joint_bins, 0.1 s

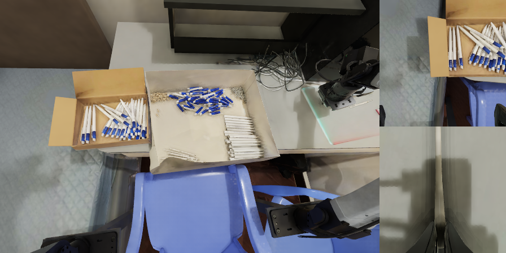R joints -24 121 83 -35 24 54, 388 -577 18, 8 -48 -88, -99 -15 -1, 10. L joints 14 78 98 -84 6 12, 277 384 296, 45 0 -89, 2 -100 1, 98. Camera 153 35 530, 33 -8 -94, -11 -99 5

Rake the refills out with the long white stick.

128 129 131 127 128 128 16 128 128 128 128 128 128 255
